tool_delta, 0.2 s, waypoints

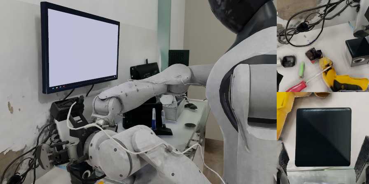R -198 412 660, -29 74 -60, -90 0 44, 93. L -201 258 507, -75 26 61, 63 -1 78, 120. Camera 477, 0 21 98, 100 0 0

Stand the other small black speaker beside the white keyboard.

R507499481499500501499
